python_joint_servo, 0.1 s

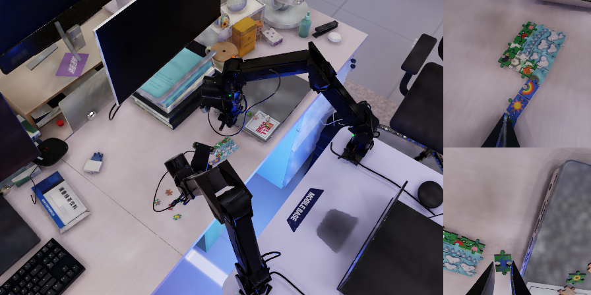R joints 28 129 109 -69 0 14, 382 -89 47, 0 -1 -100, 25 -97 1, 13. L joints -17 109 51 6 38 43, 356 81 14, 25 -73 -64, -95 -31 -1, 0. Camera -120 610 1219, 33 -43 -84, -79 -61 0
right.servo_j([0.488, 2.253, 1.897, -1.196, 0.005, 0.253])
right.gripper.move(0.013)
left.servo_j([-0.295, 1.909, 0.890, 0.100, 0.656, 0.746])
left.gripper.move(0.000)

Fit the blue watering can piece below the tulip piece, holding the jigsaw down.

right.servo_j([0.521, 2.305, 1.978, -1.224, 0.001, -0.221])
right.gripper.move(0.007)
left.servo_j([-0.295, 1.910, 0.889, 0.103, 0.654, 0.746])
